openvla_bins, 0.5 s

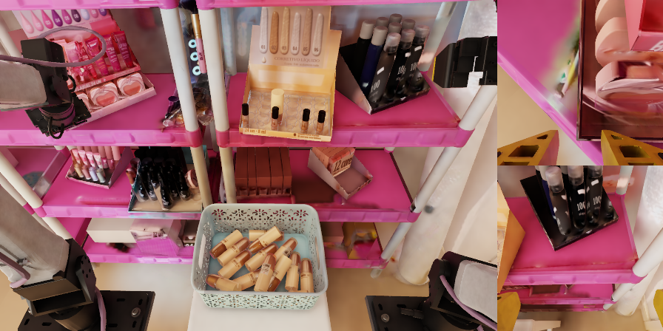R 355 -149 467, 4 -21 98, 100 1 -4, 94. L -428 -102 689, -47 9 88, 76 -47 45, 29. Camera 740, -3 -70 -71

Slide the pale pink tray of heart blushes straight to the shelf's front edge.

128 128 128 128 128 128 255 124 128 136 129 129 128 75
